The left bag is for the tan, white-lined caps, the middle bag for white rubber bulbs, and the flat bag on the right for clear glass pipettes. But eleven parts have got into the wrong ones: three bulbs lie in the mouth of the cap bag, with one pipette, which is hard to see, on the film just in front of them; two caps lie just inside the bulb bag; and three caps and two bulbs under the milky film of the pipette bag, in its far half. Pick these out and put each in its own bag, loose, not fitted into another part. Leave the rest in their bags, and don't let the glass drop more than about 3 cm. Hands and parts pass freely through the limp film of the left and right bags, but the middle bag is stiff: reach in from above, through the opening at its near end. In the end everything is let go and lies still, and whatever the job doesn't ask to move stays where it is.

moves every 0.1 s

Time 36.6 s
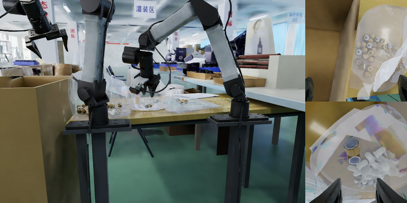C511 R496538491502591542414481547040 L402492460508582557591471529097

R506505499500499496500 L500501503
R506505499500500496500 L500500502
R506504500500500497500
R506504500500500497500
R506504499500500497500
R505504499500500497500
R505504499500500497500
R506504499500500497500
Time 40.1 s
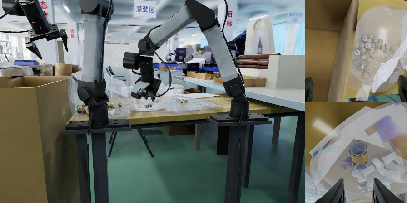C511 R498544492507591541413486548033 L402492460509581558590469529097

R500512507
R496504503
R496500502
R497500501
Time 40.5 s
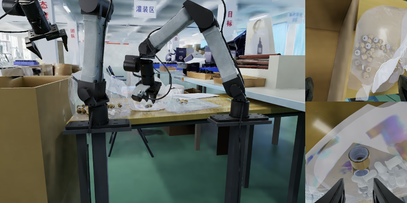C511 R498546493507591541413485547033 L402492460509581558590469529097

hold
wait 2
R500503502
R500506505
R501510506
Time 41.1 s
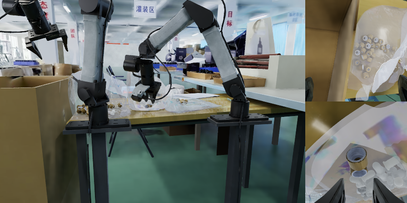C511 R498546494506591541413484547033 L402492460509581558590469529097

R502513506
R502514505
R501513505
R500509503
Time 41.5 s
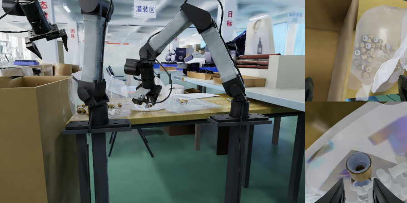C511 R499550496507591541413485547033 L402492460509581558590469529097

R499505502
R499502501
hold
hold
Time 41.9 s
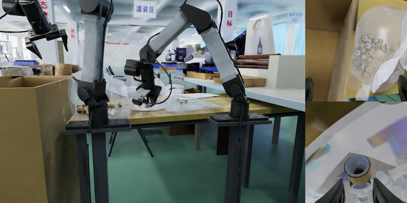C511 R498551496506591542413485547033 L402492460509581558590469529097

hold
R500501500500500500480
R500501500500500500480
R500501499500500500490
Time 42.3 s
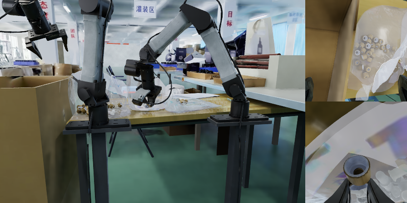C511 R498551496506591542413484547021 L402492460509581558590469529097

R500501499500500500493
R501501499499500500493
R501501499499500500493
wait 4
R504491500500500500505
R508482501
R506471498500500501500
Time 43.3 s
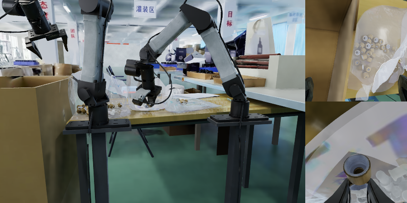C511 R499551496507591541413485547021 L402492460509581558590469529097

R502459494501500503500
R498449488502500505500
R496443484503500506500
R484448475500505510500
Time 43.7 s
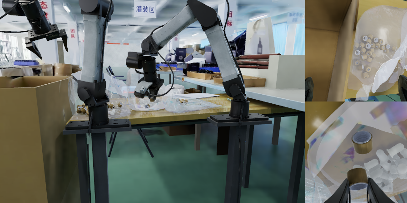C511 R500541494506591541413484547021 L402492460509581558590469529097

R474456466497510514500
R453470459492520521500
R439481455488528526500
R421492466484533530500
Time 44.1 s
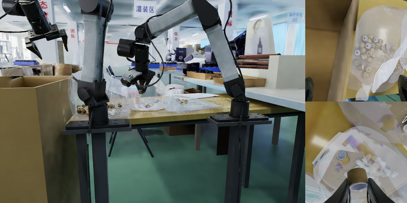C511 R485532484493593536425472560021 L402492460509581558590469529097

R411503476481536532500
R414507496478538531500
R417505509477538531500
R430503516478535529500
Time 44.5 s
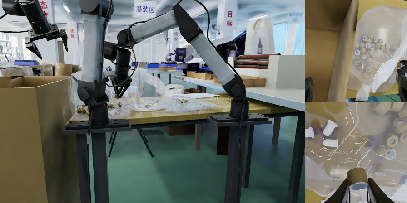C511 R460537482478595523457470585021 L402492460509581558590469529097

R443503519479531526500
R465517513483523518500
R477530505488516511500
R484529499492509507500
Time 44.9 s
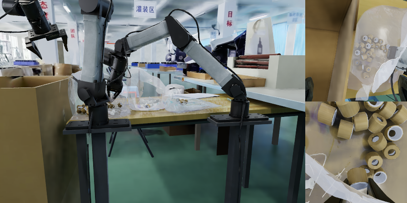C511 R452545489470594515482479596021 L402492460509581558590469529097

R487527496495505506500
R488514496498503505500
R488504498500503505500
R488499499500502505514
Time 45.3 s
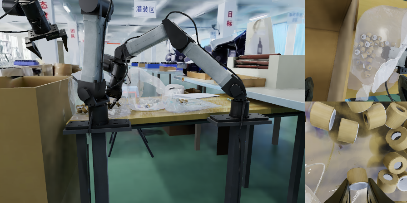C511 R451550488469594514484481597023 L402492460509581558590469529097

R490499498500502504508
R491499498500502503500
R492499498500502503500
R492500497500502503500
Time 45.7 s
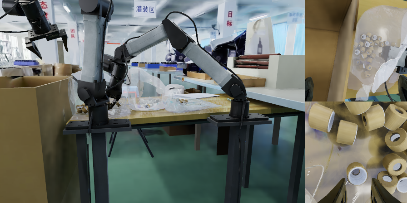C511 R451550489469594514485481597030 L402492460509581558590469529097

R492499497500502503500
R492499497500502503500
R492499497500501503500
R492499497500501503500
R493499497500501503500
R493499497500501503500
R493499497500501503500
R492498497500501503500
R492497497500501503500
R492497497500501503500
R492497497500501503500
R492497497500501503500
R492497497500501503500
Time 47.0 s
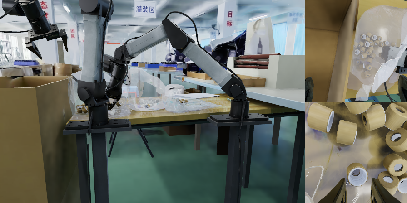C511 R451551489469594514485481597030 L402492460509581558590469529097

R492497498500501503500
R493498497
R495498498
R496498498
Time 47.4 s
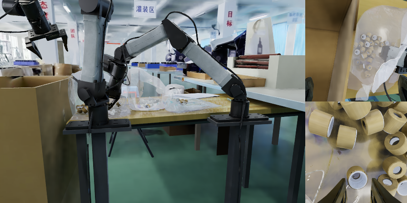C511 R450551488467593514486480597030 L402492460509581558590469529097

R496499498
R497499498
R497499498
R497499499
R497499498
R497499498
R497499498
R497499498
R497499498
R497499498
R498499499
R498499500
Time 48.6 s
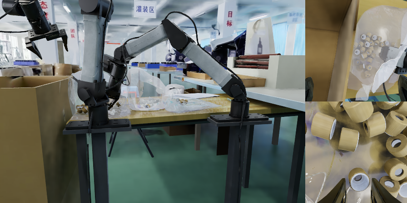C511 R449551488467593514486480597030 L402492460509581558590469529097

R499498501
R499498501
R499480501504495498500
R499462501507490496500
R514451495512480491509
R533449488515471486509
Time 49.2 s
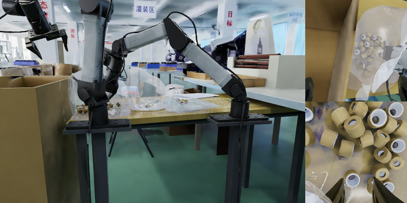C511 R447542487466593516477475594035 L402492460509581558590469529097

R561465481519463479505
R574467479522456478500
R585467483522451476500
R585467489522448476500
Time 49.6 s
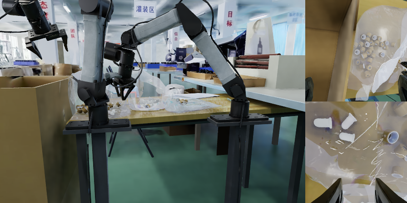C511 R469537479481596520436473572038 L402492460509581558590469529097

R582472506519450475500
R580479519517451474500
R562490531515459478500
R550499537513466481500
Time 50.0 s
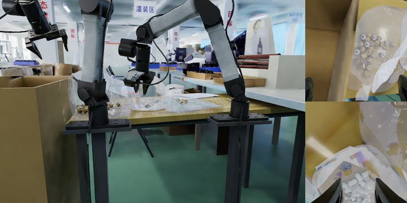C511 R489534481491596526408482534038 L402492460509581558590469529097

R533509531508476486500
R519515521505484490500
R511509511503490494500
R508506505502493496500
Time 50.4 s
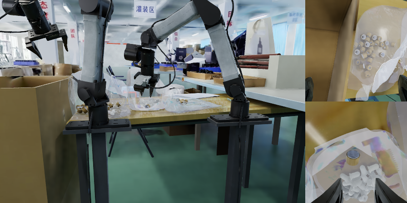C511 R494538487494596529403487520038 L402492460509581558590469529097

R509504503501496496500
R510503503501497495500
R511502503501498495500
R511502502501498495500
